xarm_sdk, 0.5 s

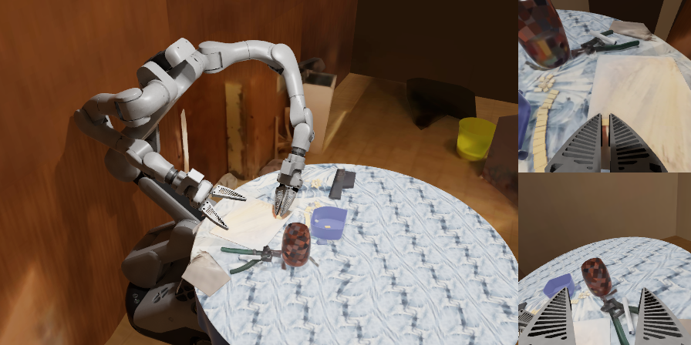R 335 -264 189, 92 -1 -38, -13 -95 -29, 119. L 421 -20 29, -8 -65 -75, -99 12 0, 12. Camera 855 -1468 1255, -28 78 -56, 94 34 0
right.set_servo_cartesian([334.5, -263.6, 189.5, -142.4, -61.4, -42.1])
right.set_gripper_position(840)
left.set_servo_cartesian([421.3, -19.9, 28.6, 179.9, -41.2, -97.0])
left.set_gripper_position(83)

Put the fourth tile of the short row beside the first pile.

left.set_servo_cartesian([421.8, -18.1, 35.3, 179.9, -41.3, -96.9])
left.set_gripper_position(164)
